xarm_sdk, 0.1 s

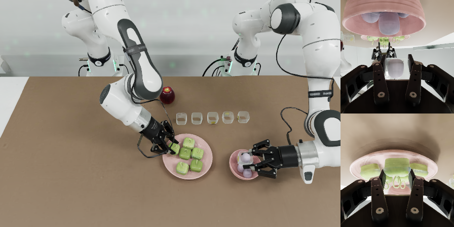R 600 -19 53, 21 67 -71, -95 31 1, 45. L 689 230 114, -9 -92 -39, 99 -11 4, 44. Camera 1042 -65 880, -59 3 -81, 3 100 2
right.set_servo_cartesian([599.8, -18.6, 53.5, 179.0, 44.7, -108.7])
right.set_gripper_position(439)
left.set_servo_cartesian([688.7, 229.7, 114.2, 174.1, 67.2, 78.2])
left.set_gripper_position(428)

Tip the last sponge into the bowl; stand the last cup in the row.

right.set_servo_cartesian([607.4, -16.6, 46.2, 179.9, 45.9, -108.1])
right.set_gripper_position(191)
left.set_servo_cartesian([686.8, 238.8, 116.6, 130.0, 52.3, 27.6])
left.set_gripper_position(195)
